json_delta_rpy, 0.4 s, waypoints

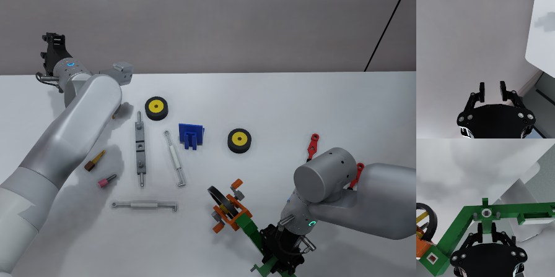R 302 -38 140, -31 21 -93, -77 -62 12, 16. L 716 415 236, 73 52 -44, -62 23 -75, 29. Camera 110 81 1052, 44 0 -90, 1 -100 0

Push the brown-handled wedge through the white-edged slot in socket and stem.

{"right": {"position": {"x": 0.0, "y": -0.1, "z": -0.1}, "grip": 0.00}, "left": {"position": {"x": -26.5, "y": 19.0, "z": -39.7}, "rotation": {"roll": -8.1, "pitch": 5.9, "yaw": 8.6}, "grip": 0.40}}
